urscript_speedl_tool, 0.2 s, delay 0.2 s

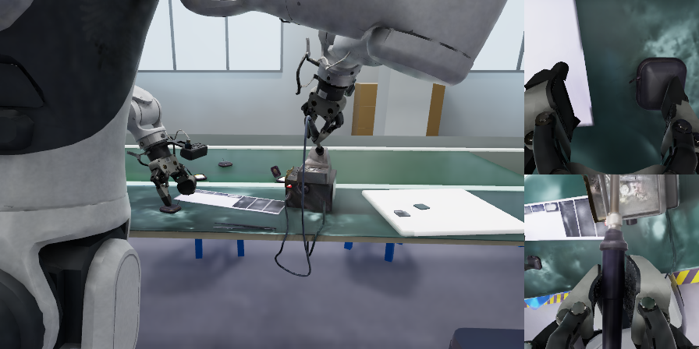R 120 151 782, -17 88 44, 83 37 -42, 19. L -217 326 852, 41 89 -19, -43 0 -90, 75. Camera 348, 0 29 96, 100 0 0

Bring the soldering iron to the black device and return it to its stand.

speedl(in_tool([0.078, 0.000, 0.084, 0.00, 0.00, 0.00]), a=5) # right
rq_move(255) # right
speedl(in_tool([0.018, 0.056, -0.022, 0.00, 0.00, 0.01]), a=5) # left
rq_move(97) # left
